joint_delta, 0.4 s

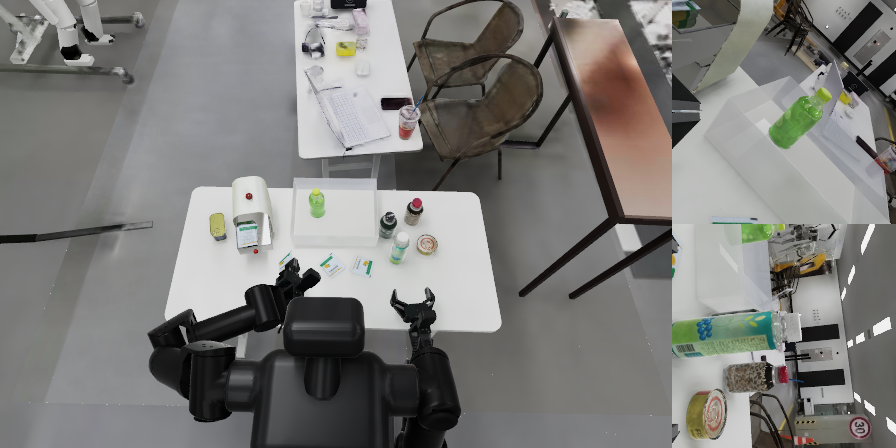R joints 27 1 -10 -91 -10 -23 22, 390 -268 100, 99 13 -2, 13 -99 -9, 107. L joints -23 44 -64 -125 39 51 60, 441 134 144, 92 2 -40, -26 -72 -64, 2. Camera -106 -29 1422, 48 1 -88, 3 -100 0

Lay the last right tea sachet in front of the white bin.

L440334357711338601495498
